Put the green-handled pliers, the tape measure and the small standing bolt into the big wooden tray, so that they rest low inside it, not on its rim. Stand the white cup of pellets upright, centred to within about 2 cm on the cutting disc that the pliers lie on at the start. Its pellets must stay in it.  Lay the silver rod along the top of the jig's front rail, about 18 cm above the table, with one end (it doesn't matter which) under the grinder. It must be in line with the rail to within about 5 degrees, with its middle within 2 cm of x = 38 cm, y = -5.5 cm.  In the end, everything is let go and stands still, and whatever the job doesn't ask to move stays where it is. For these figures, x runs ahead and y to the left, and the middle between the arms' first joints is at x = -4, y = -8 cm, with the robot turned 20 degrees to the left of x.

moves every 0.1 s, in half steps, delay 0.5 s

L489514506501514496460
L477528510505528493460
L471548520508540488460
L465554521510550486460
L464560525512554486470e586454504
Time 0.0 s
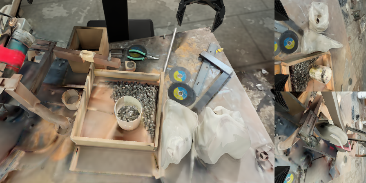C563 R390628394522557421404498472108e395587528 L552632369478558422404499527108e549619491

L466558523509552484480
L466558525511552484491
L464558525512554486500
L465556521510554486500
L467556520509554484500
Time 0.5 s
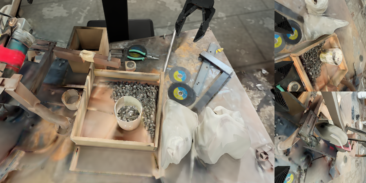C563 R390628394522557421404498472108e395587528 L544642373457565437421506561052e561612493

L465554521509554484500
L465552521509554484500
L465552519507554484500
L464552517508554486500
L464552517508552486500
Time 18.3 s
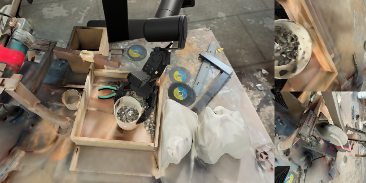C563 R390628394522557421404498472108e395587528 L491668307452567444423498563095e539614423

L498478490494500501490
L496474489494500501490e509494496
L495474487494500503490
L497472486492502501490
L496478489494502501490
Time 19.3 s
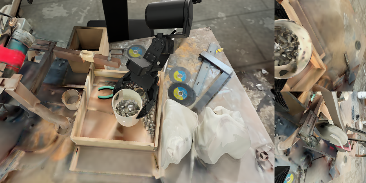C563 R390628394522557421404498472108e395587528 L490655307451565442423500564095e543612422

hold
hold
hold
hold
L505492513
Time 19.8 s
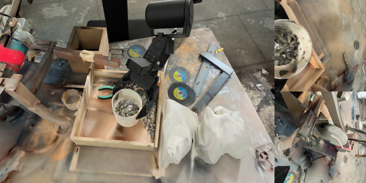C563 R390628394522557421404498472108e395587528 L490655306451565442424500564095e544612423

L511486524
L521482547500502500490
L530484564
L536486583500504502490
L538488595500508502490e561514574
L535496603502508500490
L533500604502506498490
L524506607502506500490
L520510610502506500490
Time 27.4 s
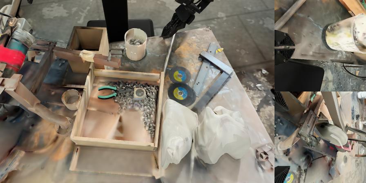C563 R390628394522557421404498472108e395587528 L535684417439576478466500594007e586583500

L500440498
L500462498
L500486500
hold
hold
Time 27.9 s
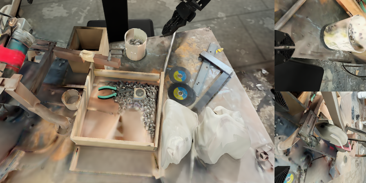C563 R390628394522557421404498472108e395587528 L535678418440577478466500594007e586581502

hold
hold
hold
hold
hold
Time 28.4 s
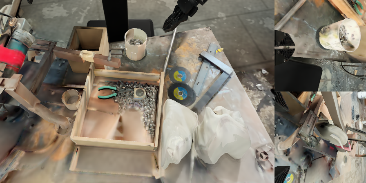C563 R390628394522557421404498472108e395587528 L535673417440577478466500594007e587579502

L491490483
L486482466
L473476434
L463474411
L454472395
L453474389
L452476385
L456478382
L455480380e470564396
L453482380e458566396
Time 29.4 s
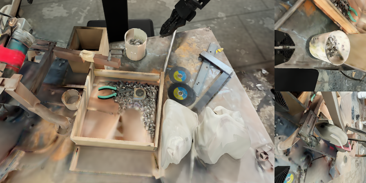C563 R390628394522557421404498472108e395587528 L528668401440577478465499594007e589585490

L449484381
L451486381
L451490381
L454492382
L454500384
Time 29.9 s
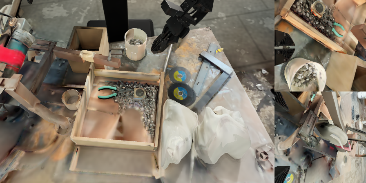C563 R390628394522557421404498472108e395587528 L517664374439577479466499594007e586597464

L456506384
L455516386
L457524388
L466538407
L474550424
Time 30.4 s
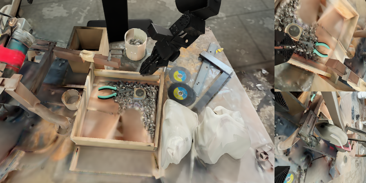C563 R390628394522557421404498472108e395587528 L505663345439576478466500594007e572605438

L487556450
L493554471
L501540486
L503530493
L503516495
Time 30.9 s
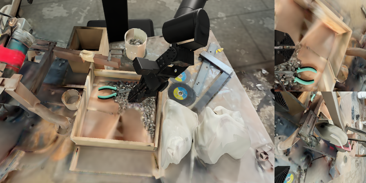C563 R390628394522557421404498472108e395587528 L494671321439576478466500594007e554604418

L502510498
L502504498500500498522
L502502498500500498522
L502502498500500498518
L504502499500500498508
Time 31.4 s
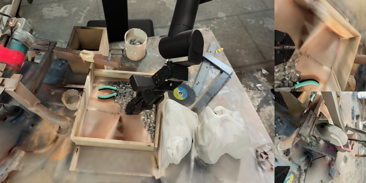C563 R390628394522557421404498472108e395587528 L493681317439576478466500594007e545602411

L504500499
hold
L504502499
hold
hold
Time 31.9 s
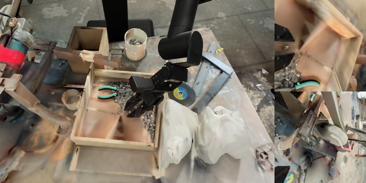C563 R390628394522557421404498472108e395587528 L493681317439577478466500594027e544602411

hold
L507484503
L511468506
L522446522500496502500
L530432539500492502500
L540436562496480503512
L541442578495468505512
L546462597499464504509
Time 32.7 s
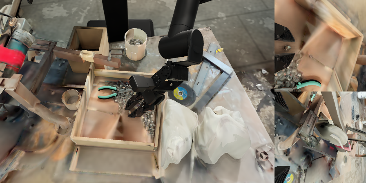C563 R390628394522557421404498472108e395587528 L495678317441577478466501594028e548603414

L547470599497462505500
L549484601497462505500
L550494605499462504500
L552500604499460504500
L550504605499460504500
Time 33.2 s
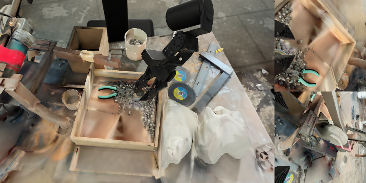C563 R390628394522557421404498472108e395587528 L506663332446576464446501584039e563609434

L552514604499460504500
L552518604499460504500
L554522604499460504500
L556524604499462504500
L553532602501476504500
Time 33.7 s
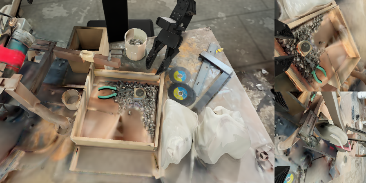C563 R390628394522557421404498472108e395587528 L519661356461573444419502559039e563616468

L553538602504490501500
L548540585
L540540572
L525532548e519458537
L518526531e526468520
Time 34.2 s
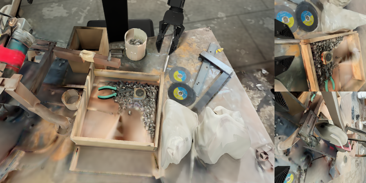C563 R390628394522557421404498472108e395587528 L532665380478570432405501531039e550613502

L511514514
L503506508
hold
hold
hold
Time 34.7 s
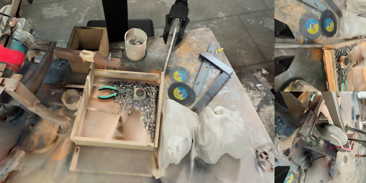C563 R390628394522557421404498472108e395587528 L540673394479571433405500530039e549602517

hold
L500514498
L499526496498498500500
L499542496
L498552498e514510485
L498544498e520506486
L498532500
L498514498500500500461
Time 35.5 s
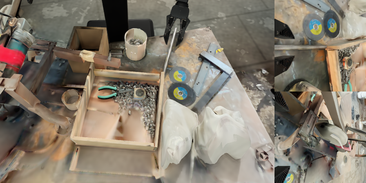C563 R390628394522557421404498472108e395587528 L541676395480571432404501530039e551601517

L498504500502498500461
L498500498500500500471
L498500498500500502487
L498500498500500502487
L498498498500500500487
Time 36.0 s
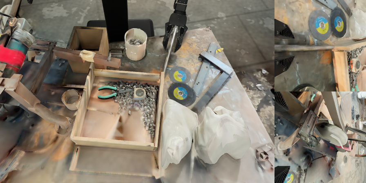C563 R390628394522557421404498472108e395587528 L541685394480571432404501529030e552602515

L498484498
L498470498
L500450498e520480509
L502436498e523476512
L504438497
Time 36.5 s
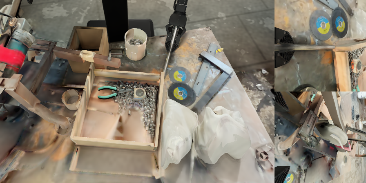C563 R390628394522557421404498472108e395587528 L541685395480571433404500529015e553602515

L502446498
L502470498
L500488498
hold
hold
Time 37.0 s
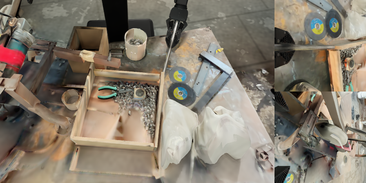C563 R390628394522557421404498472108e395587528 L541674395480571433404500528015e555599516

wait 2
L500478500498502500490
L500460500500506500490
L495432495500518500490
L490408490498528500490
L482396479497538496490
L473396473499542496490
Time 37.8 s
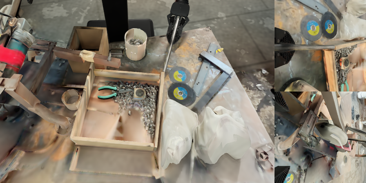C563 R390628394522557421404498472108e395587528 L541669394480571433404500529015e557598516

L455404457497544496490
L443416445495544497490
L428434438496546499490
L419448434496546499490
L412468433498544498490
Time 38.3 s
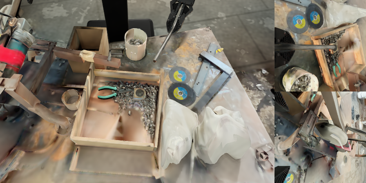C563 R390628394522557421404498472108e395587528 L535648392461572442416498554015e570595507

L408478434498544498490
L405486438498546498490
L402490441498546498490
L398496446498544498490
L393500451498544500490
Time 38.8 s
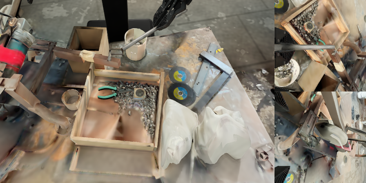C563 R390628394522557421404498472108e395587528 L515633379441571461444499583015e586595474

L387504462500546500490
L388506468500546500490
L388508478498544500490
L389510484498540498490
L395510495500528498490
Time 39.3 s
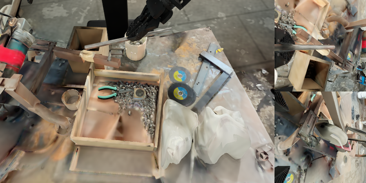C563 R390628394522557421404498472108e395587528 L489632366430571488482500598015e583593438

L402508500500516500490
L417508503500506500490
L426508506
L443506509
L455506508
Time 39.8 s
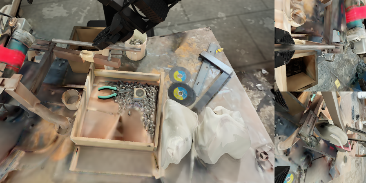C563 R390628394522557421404498472108e395587528 L461634362431571513518500598015e564595416

L468506504
L476504502
L488502500
L496500499
hold
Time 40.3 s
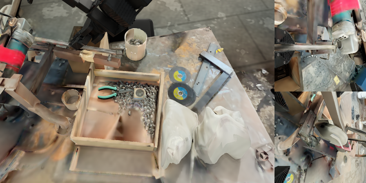C563 R390628394522557421404498472108e395587528 L444635364431571515521500598015e551597409

hold
hold
hold
hold
hold
